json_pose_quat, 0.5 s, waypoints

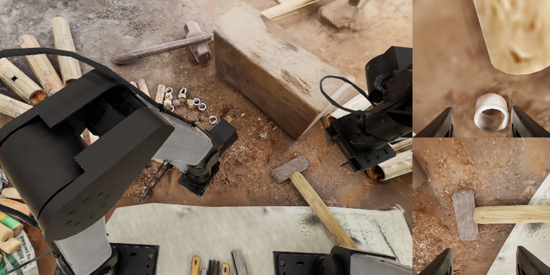R 239 -263 188, 6 -4 -100, -91 -41 -3, 50. L 205 48 21, -3 2 -100, 86 -51 -4, 45. Camera 43 13 646, 44 3 -90, 5 -100 -2
{"right": {"position": [0.239, -0.263, 0.188], "rotation": [0.003, 0.840, -0.541, 0.036], "gripper": 0.050}, "left": {"position": [0.205, 0.048, 0.021], "rotation": [0.018, -0.868, -0.497, 0.007], "gripper": 0.045}}

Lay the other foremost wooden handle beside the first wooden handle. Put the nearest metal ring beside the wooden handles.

{"right": {"position": [0.219, -0.207, 0.170], "rotation": [0.017, 0.830, -0.557, 0.029]}, "left": {"position": [0.210, 0.066, 0.077], "rotation": [0.006, -0.868, -0.497, 0.004], "gripper": 0.046}}
